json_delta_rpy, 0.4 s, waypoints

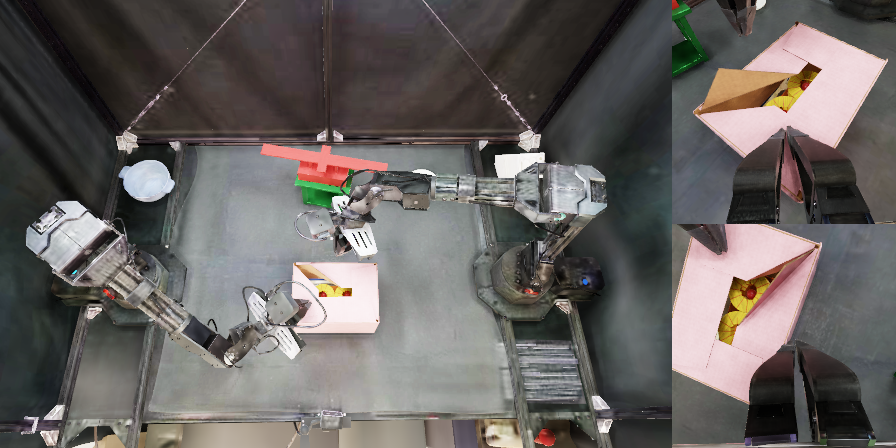R 26 -17 157, -26 36 -90, 92 37 -12, 0. L -84 55 129, 56 -65 -52, -77 -64 -2, 0. Camera -308 4 1033, 42 -2 -91, -2 -100 1

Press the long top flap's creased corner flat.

{"right": {"position": {"x": 6.7, "y": 41.9, "z": -2.0}, "rotation": {"roll": 23.8, "pitch": 3.7, "yaw": 25.5}}, "left": {"position": {"x": -4.1, "y": -3.8, "z": -2.0}, "rotation": {"roll": 0.0, "pitch": 0.5, "yaw": -0.8}}}
